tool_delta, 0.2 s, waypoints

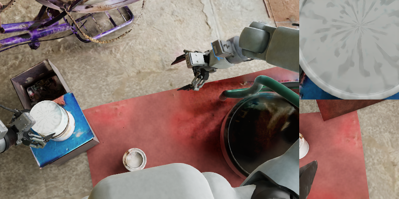R 83 1132 334, -70 70 -14, -19 0 98, 87. L -335 1160 192, 45 78 42, 68 0 -73, 101. Camera 1448, 0 97 22, 100 0 0

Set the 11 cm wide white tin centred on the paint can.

R500500500500500500499 L494500504500500500484
